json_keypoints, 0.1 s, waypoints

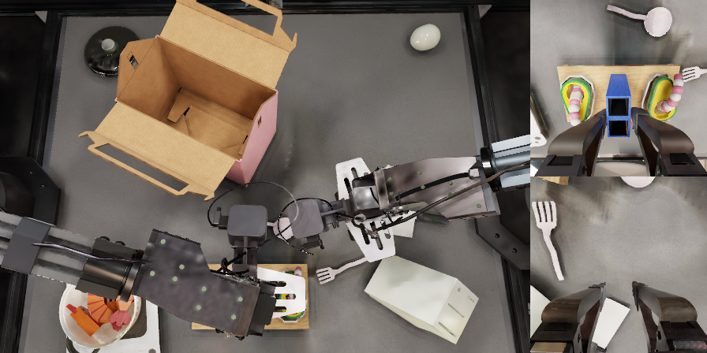R -16 -149 46, 0 0 -100, 96 27 0, 25. L -138 25 96, 0 0 -100, -1 -100 0, 24. Camera -107 -8 698, 24 1 -97, -1 -100 -1
{"right": {"points": [-16.5, -149.3, 165.8, -38.1, -155.5, 45.7, 5.3, -143.1, 45.8]}, "left": {"points": [-138.0, 24.6, 216.4, -137.7, 2.6, 96.4, -137.3, 46.5, 96.4]}}

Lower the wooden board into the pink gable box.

{"right": {"points": [-16.0, -151.0, 166.6, -37.7, -156.1, 46.6, 5.0, -144.4, 46.6]}, "left": {"points": [-138.4, 25.1, 246.4, -137.6, 14.5, 126.4, -137.5, 34.5, 126.3]}}
